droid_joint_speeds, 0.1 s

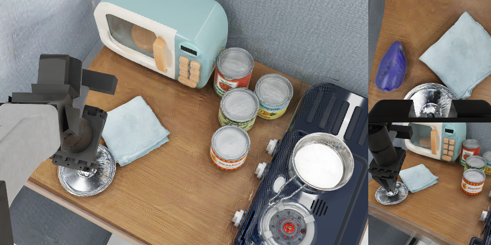R joints 27 91 47 -31 4 12, 235 117 29, 25 6 -97, 25 -97 1, 11. Camera 95 -153 769, 36 20 -91, 47 -88 0

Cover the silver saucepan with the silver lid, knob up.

[-0.06, -0.10, 0.20, -0.25, -0.02, -0.07, 1.00]
